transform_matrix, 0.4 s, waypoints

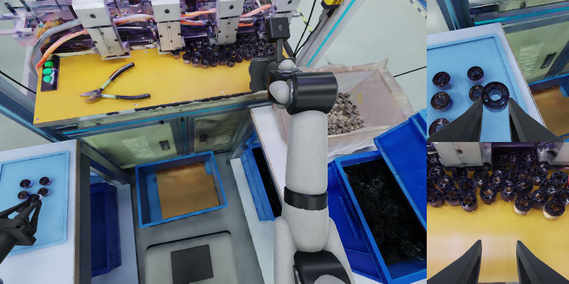R 615 -251 263, 78 3 -63, 4 -100 0, 33. L 385 372 75, 84 -16 -52, -19 -98 -1, 24. Camera 268 -40 652, 37 -14 -92, -16 -98 9
right matrix: 0.625 0.039 0.780 0.615 0.024 -0.999 0.031 -0.251 0.780 -0.001 -0.625 0.263; gripper: 0.033
left matrix: 0.513 -0.191 0.837 0.385 -0.105 -0.982 -0.159 0.372 0.852 -0.006 -0.523 0.075; gripper: 0.024

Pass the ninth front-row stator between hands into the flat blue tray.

right matrix: 0.620 -0.078 0.781 0.634 -0.046 -0.997 -0.063 -0.267 0.783 0.003 -0.621 0.255
left matrix: 0.525 -0.083 0.847 0.380 -0.043 -0.997 -0.072 0.381 0.850 0.002 -0.527 0.052; gripper: 0.019
